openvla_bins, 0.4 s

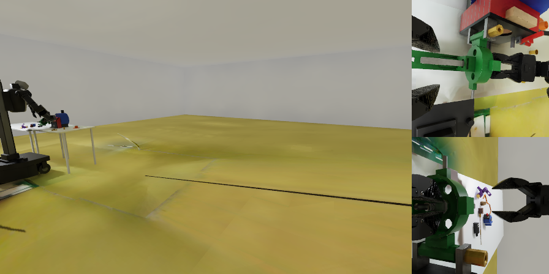R -2768 -264 3314, -87 16 47, 44 -19 88, 14. L -2889 -337 3342, 55 83 -10, -40 16 -90, 53. Camera 562, 0 -98 -21

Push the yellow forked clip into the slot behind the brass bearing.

128 128 128 128 128 128 0 51 124 149 136 106 161 150
